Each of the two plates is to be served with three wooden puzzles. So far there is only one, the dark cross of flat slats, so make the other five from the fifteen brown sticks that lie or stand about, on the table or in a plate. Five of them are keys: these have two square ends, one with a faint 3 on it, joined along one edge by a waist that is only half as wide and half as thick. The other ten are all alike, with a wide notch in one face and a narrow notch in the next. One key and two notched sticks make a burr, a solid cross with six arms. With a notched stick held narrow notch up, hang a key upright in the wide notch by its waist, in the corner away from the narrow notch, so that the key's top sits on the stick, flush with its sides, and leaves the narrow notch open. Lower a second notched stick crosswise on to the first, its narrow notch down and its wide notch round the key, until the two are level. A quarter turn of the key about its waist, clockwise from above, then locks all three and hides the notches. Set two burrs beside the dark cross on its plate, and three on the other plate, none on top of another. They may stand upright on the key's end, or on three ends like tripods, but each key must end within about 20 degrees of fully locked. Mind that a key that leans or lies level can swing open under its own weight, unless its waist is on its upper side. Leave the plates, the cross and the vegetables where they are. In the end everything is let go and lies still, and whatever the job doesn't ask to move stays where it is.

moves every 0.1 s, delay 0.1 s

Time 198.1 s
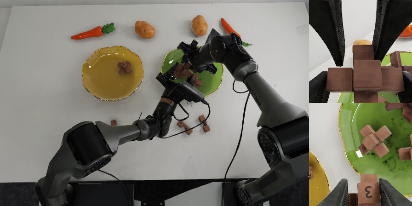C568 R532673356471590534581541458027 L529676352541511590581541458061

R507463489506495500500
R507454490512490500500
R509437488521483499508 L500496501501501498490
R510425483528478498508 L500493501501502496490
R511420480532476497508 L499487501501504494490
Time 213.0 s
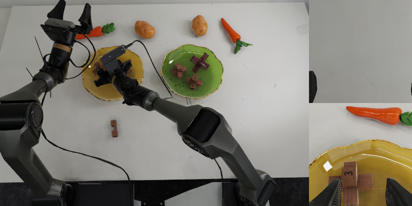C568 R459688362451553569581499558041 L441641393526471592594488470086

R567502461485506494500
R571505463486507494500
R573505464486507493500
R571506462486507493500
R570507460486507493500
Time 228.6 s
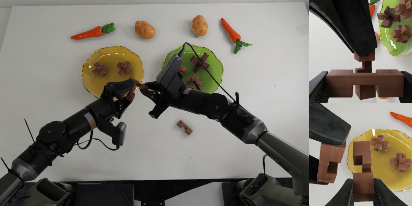C568 R496652323425550544550500586017 L488650320568531566484595473061

L500498500
hold
hold
L502496507500500499490
L505493515500500497490
L505495516
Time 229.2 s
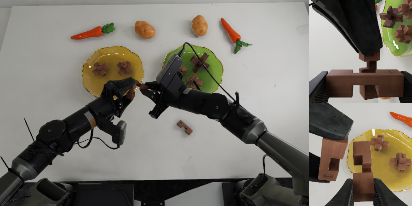C568 R496652323425550544551500586017 L488649321569529567486595473061

L504499512
L502508505500501501490
L500515501
R499500498 L500519498499501502490
R498500498 L500523495497500501490
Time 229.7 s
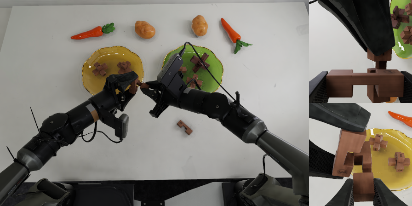C568 R497652323425550544551500586017 L490650325570528566487595473061

R499500498 L500519495501500499490
L499515496507500496490
L501509497511500494490
L501508499513499494490
L503506501513499494490
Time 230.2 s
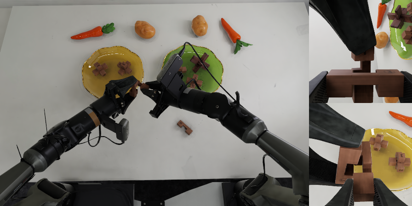C568 R497652323425550544551500586017 L489653324570519569493598480061

L504504502513500495490
L506499504512500495490
L508493506512501495490
L508493507509502497490
L507493507506503499490
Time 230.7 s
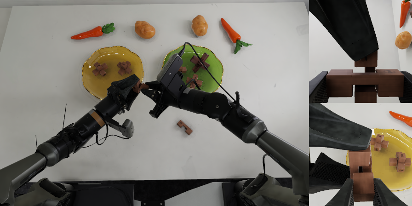C568 R497652323425550544551500586017 L492652327571502571501600496061

L502494506503502499490
L498496505
R499501498 L493499504501499500490
R499501497 L488500504501497500490
R499501498 L491501501
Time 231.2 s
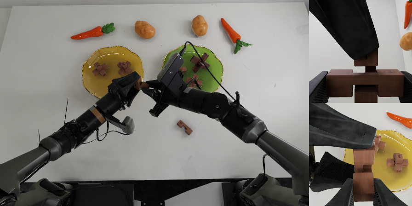C568 R497651324426549545552500585017 L492652329572500570501600499061

L495502498
L496502497
L496502498
L497502498
L497501499
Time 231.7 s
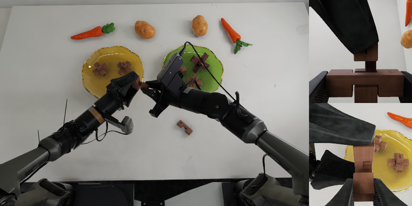C568 R497652324425549545552500586017 L491652329571500570501600500061

L497501499
L497502499
L497502499
L497501499
L498501500
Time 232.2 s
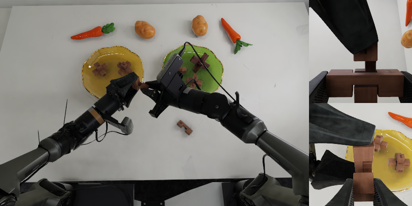C568 R497652323425549545551500586017 L491652329571499570501600500061

L498501501
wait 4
L499500499
L500500498
L500501498500500500527
L501500499500501500527
L502500498500501500517
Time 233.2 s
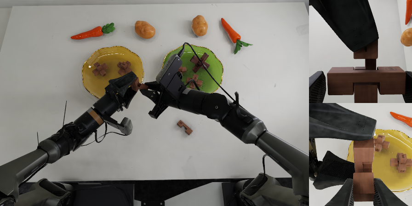C568 R496652323425549544550500586018 L489652329570499571501600500077

L505500496
L506500495
L504500497
L504500497
L499500493
L495500490
L487501485
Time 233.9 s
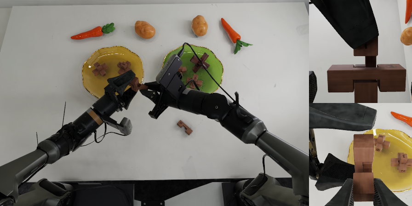C568 R496652323425550543550500586018 L489652328570499571501600500086

L482500481
L477503476498501500500
L476505472496502500500
L495526476483505502500
L515546481471508505500
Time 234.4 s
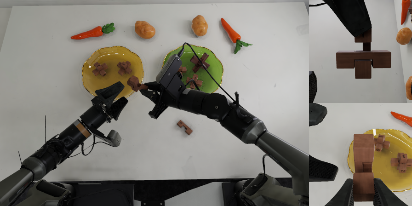C568 R496652323425550543550500586018 L482653319571502570501600497086

R503497505500502500490 L528560484463507508500
R506495508500503501490 L533564485461506510500
R512492516500505502490 L533564486461501513500
R515489521501507503490 L532563486461497514500
R519493522501507502490 L534549495462488510500
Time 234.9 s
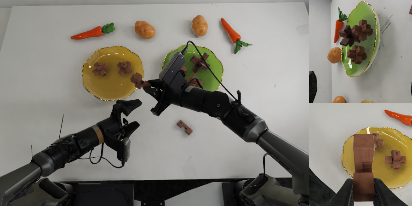C568 R500651327427550548555501583018 L494680310573547550486582445086

R521498520501507500490 L537536504464479506500
R518501515501506499490 L540524506466472503500
R514503510500504499490 L541521502467468501500
R508503505 L539518497468466499500
R505502502 L538516493470464498500
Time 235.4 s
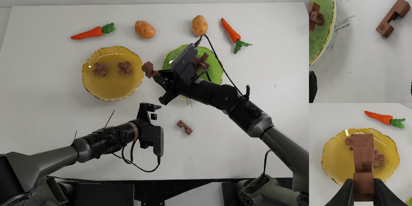C568 R506651333431549554562501579018 L509690310556570544504551414086

R502502500 L534511496472463495500
L531508499474462493500
L529508498475462492500
L530509495475462492500
L526520496480470494500
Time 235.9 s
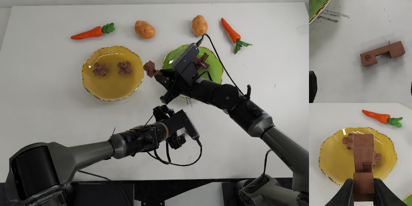C568 R507652334432550554562500578018 L523694308540582540552515416086

L522529499485478496500
L512524500491488498500
L506513501496494500500
L504503501
L504500501
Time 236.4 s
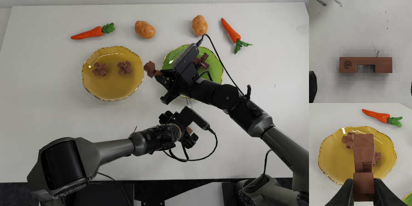C568 R507652334432550554562499579018 L529702307534587536572500430086

L503501501
L502501501
L502501501
hold
hold
